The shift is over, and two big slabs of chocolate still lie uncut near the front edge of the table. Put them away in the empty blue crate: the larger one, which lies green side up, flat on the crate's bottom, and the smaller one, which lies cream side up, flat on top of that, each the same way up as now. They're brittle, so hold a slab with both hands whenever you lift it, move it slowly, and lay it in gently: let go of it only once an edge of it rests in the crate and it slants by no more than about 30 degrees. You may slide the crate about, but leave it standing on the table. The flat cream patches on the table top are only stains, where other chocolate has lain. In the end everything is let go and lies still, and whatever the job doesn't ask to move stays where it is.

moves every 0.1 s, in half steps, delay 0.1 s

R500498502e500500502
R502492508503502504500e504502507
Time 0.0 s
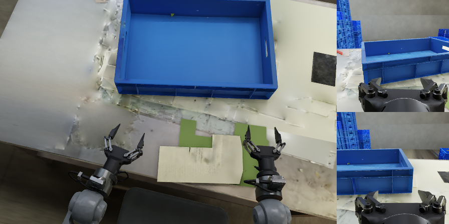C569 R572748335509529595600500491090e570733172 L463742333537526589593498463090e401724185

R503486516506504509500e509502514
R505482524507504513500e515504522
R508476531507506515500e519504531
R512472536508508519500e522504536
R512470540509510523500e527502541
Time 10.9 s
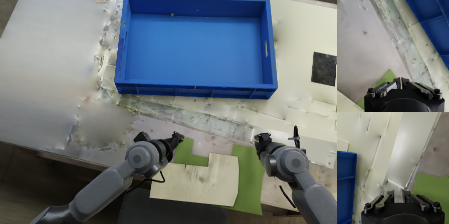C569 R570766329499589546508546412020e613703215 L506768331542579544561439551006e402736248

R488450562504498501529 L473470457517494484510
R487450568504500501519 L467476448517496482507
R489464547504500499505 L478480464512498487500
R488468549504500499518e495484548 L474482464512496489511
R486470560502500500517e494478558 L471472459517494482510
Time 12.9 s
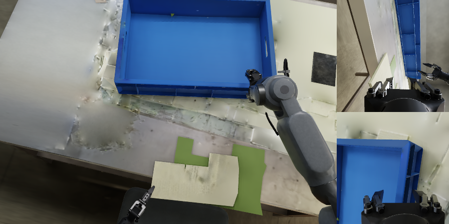C569 R563750375499587550508550414067e599696255 L478763283557522579515403517034e372698186

R496496503 L483516457517496484500
R496496503 L479536449514496487500
R498496502 L487526466507496493500
R498496502 L494524483505498495500
R498496502 L498520488509498492500
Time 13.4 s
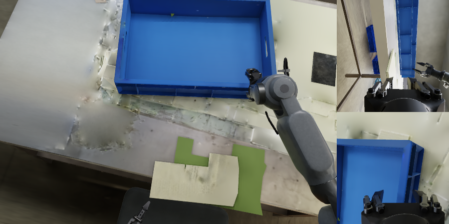C569 R563749375498587550508550414067e599695256 L475767274556508583505400506034e377700180

L496524491507498493500
L498520492505500495500
L499512496
L500506498504498497500
L502504502
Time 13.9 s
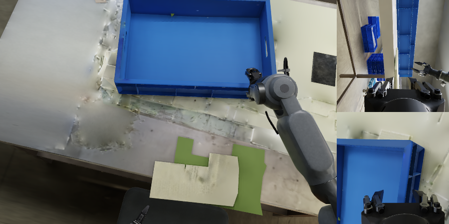C569 R563749376498587550508550414067e599695256 L474772271555502583501400502034e382705180

L503508505
L502508508
L502506508
L502502508
L503496505
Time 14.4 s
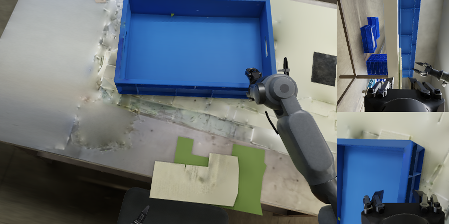C569 R563749376498587550508550414067e599695256 L474776271555502583501400501034e383707180

L503492505
L503492504
L501492504
L501492506
L501494504
L501494504
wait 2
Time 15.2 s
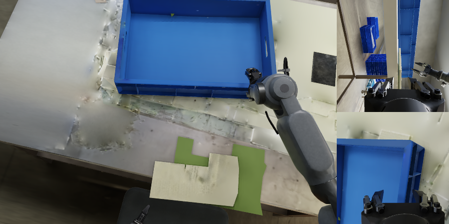C569 R563749376498587550508550414067e599695256 L474775272555501583500400501034e384707180

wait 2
R500510500 L510500508
R500518500 L517500515
R499538496 L532498528
R501554496 L542500536500498498500
R501554485 L541496543502498498491
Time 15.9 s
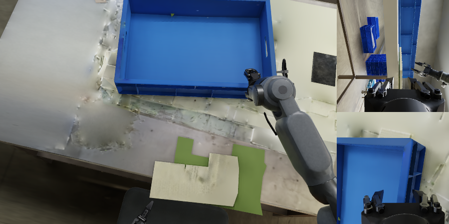C569 R563753376498586551508551414067e598697255 L479775276555501584500400501034e386710181

R501544477 L537498543502500500491
R501526463 L525500534500500500489
R500514451 L519498523500500500493
R498506441 L510500508500500500476
R499508433 L504498501500500500479
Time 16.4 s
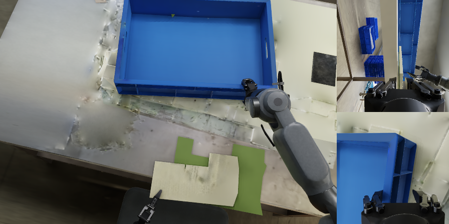C569 R561758368498586551508551415067e601700248 L486775285554500584499400501011e390716184

R500510429 L502502498500502500489
R499512427 L502500498500502500495
R499514425 L494500501500502500495e501496496
R499516425 L487498505500502500495e495494497
R499516427 L466498513
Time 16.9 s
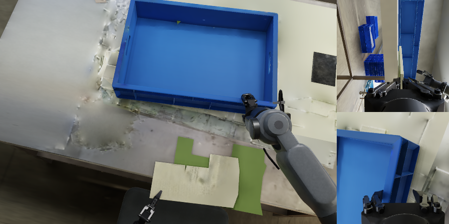C569 R559757353498585552509552415068e607700238 L485775285555501584499400501006e389715185

R500516429494502499500 L451498518502502500495
R501504447494502499500 L438498525502504502495
R503494463e506502480 L432498526
R504496481e502506489 L457498517
R504476491500500500500 L457498517500504500495
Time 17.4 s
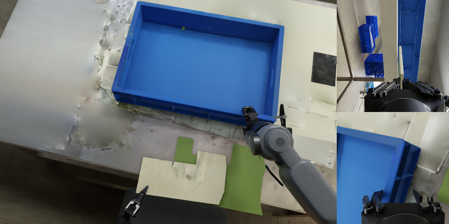C569 R559756344499586551508551414069e610700231 L473775290557500582500400501006e383712188

R504452491502500500500 L441500522
R503462495 L453498520e483488508
R505478487513502502500 L457498517502502502495
R506488468521502504500 L443500520
R510500467513502502500 L451500520
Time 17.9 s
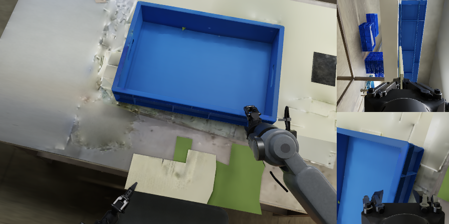C569 R558748342497582557507557418068e612698227 L462775293559501581499400502006e377709191

R512516459515502501492 L453500518502502502495
R507518456527504503492e510512390 L440500518500504500495
R508530449516502501495e502514410 L447498521
R505536446515502503494 L451500518500502502495
R508524451527504503494 L438502519
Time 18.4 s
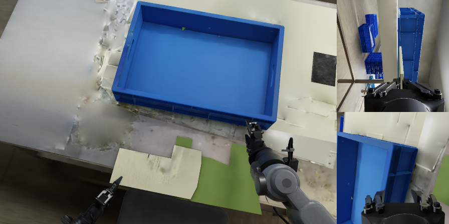C569 R559749334496569573505573431060e615699206 L450775298561500579499400501006e372706195

R508534447515502501500 L445500519e493494506
R505538444515502501494 L447502519502502502495e495496505
R508522451527502503495e493486414 L435504519
R503536446515502501500e488496429 L443502522
R505538444515504503494 L445500521500500502495
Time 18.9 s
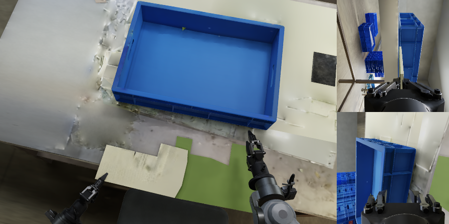C569 R560752325496550587502587450052e616695187 L436776302563500578499400501006e369704198

R501524447526502505494 L435502521
R504538448513502502500 L443502522
R498538441506502501500 L447502519500502502495
R491518435515502501500e479496445 L440502518
R490526433508502500500e477500446 L441502520e497502513
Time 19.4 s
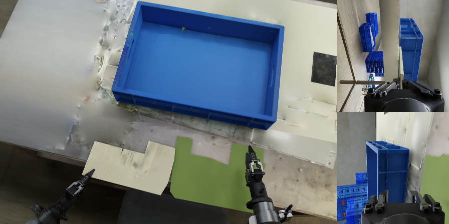C569 R559755312497530595499595470046e613693174 L421776306564501577499400501006e365702203

R488526431502502502500 L449500519e500504508
R484516430504502499500 L446500517
R478516423504502499500e478490453 L442500518
R483516446e477498460 L460500514
R485516448502502502500 L466500511
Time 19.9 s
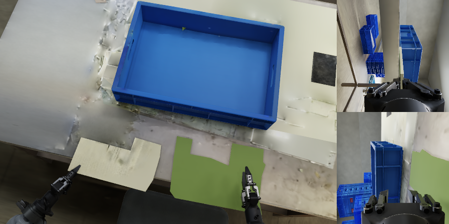C569 R556758297498526597499597474046e609691164 L411776309564500577499400501006e364702206

R484506440506502501500 L462500512
R480520422502502502500 L456500513
R487516446e471494457 L471500510
R489520447502498500500e468494453 L481500508
R493516436508498498500 L481500506
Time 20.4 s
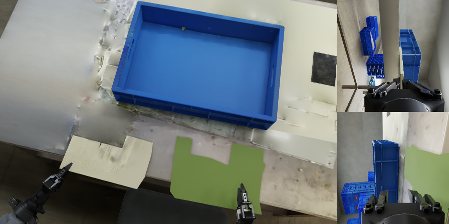C569 R551758284498520598498598480046e604689155 L404776311564500577499400501006e363702209

R492526430504498499500 L481500506
R496534431506488501500 L489500504500500500514
R504538432513478502500 L495500503500500500506e493494514
R513538452505484497500 Le493492514
R518540460507480496500 L491504487500502502516
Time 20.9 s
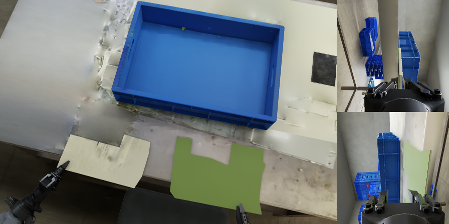C569 R551765268487510599499599489046e601687151 L401776312564500577499400501013e362701210

R513534454514472499500e502510508 L483502479500500500517
R521540465507484494500e499510504 L484506483498500502512
R517532484504492497500 L481504477498500502513
R506528491504492501500 L476502470500500500511
R509530492504492499500 L473506469498500502507
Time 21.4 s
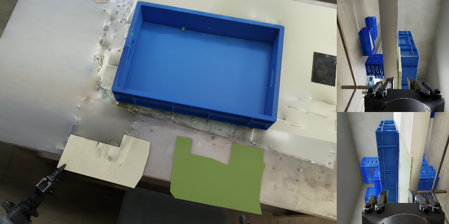C569 R553771261472501596499600498046e602689152 L397775307564499577499400500037e362700210

R505524493502494498500 L477504476
R505518495502496498500 L482502481
R504514497 L485502487500500502505
R502514502 L485502489500500500505
R500512502 L485502489
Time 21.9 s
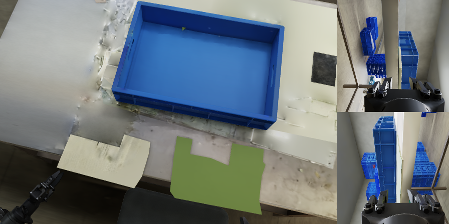C569 R554775261469500595500600500046e600693153 L394776302564499577499400500043e361698209

R500512500 L487502486
R500512500 L491504486
R500510500 L491504487
R500506500 L494504493
L497504496
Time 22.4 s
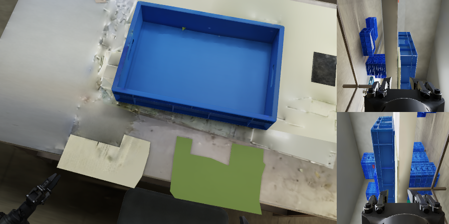C569 R554777261469500595500600500046e599695153 L392776300564499577499400500043e361698208

hold
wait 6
R500500510 L513500491
R500500518 L527500482
R498498531500498500492 L548498476
R495498538502498502492 L560496475
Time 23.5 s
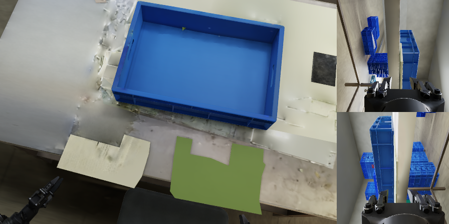C569 R554778264468501595500600499043e599696154 L397777296564501577500400502043e362697205

R495496536502498500495 L557492478
R494498530500500500486 L558490484e516502460
R492496530500500500487 L563492487e522506457
R490496531502500500491 L567490486
R491496524502500502492 L567492488502502500500
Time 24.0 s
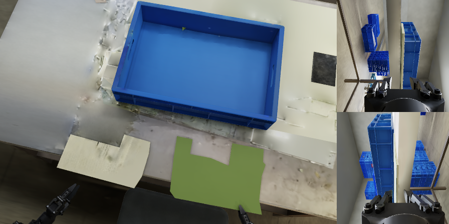C569 R552777271467501595500600499027e599698156 L411777290564501577500400502043e365697198

R493498518500500502494 L569492488
R495498515 L571494486
R498498509500500500478 L574496483e524512469
R499498504500500500479 L574496483e526514468
R498500502500500500489 L569492488
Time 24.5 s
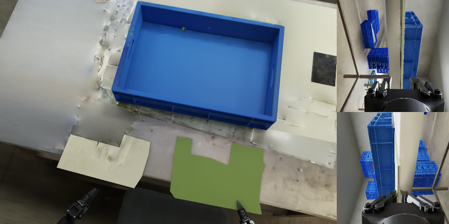C569 R551777274467500594499600500007e598700157 L429777286565501576500400502043e369698192

L569494488
L572494483502502498500
L571494486
R496500501 L571494488
R492500502 L573494487
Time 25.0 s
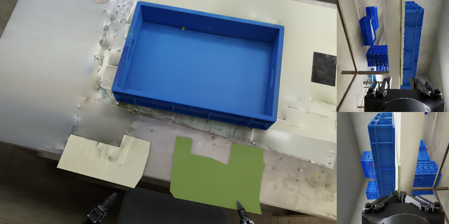C569 R551777275467500594499600500004e598701157 L448777282566501575500400501043e375702186

R490502502 L571494488
R482502504500502500497 L569494488502502500500e534518477
R475500505 L571496488e536518476
R471500506 L567496490
R465500507500502500497 L570494492
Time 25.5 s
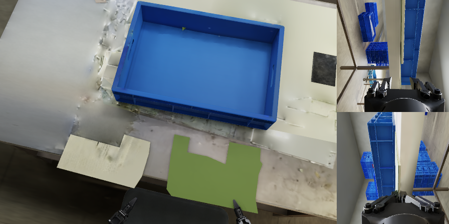C569 R547777276468500595500600500004e597702156 L465777278567501575500400501043e382706181

R461500508 L573494495
R461502508498504500497 L569494498
R465502509 L568494511
R465500507 L568494521
R475502505 L551492522
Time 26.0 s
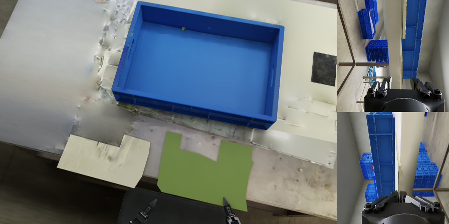C569 R538777278470500596500600500004e593706155 L483777277567501575500400501043e390712180

R482502502500502502497 L538494525500500498495
R486502503 L531498530500500500495
R488502502 L529492531
R494502501 L516494517
L511496514500500498487
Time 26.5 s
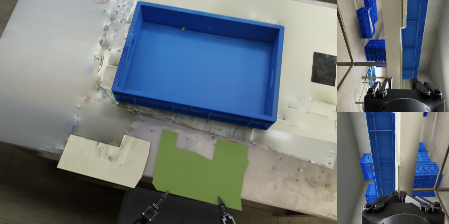C569 R535777279471500596499600500004e590708155 L492777284567500575500400501039e395718182

L513498516500500500487
L514496518502500500491
L511496514
L511498514
L508500509
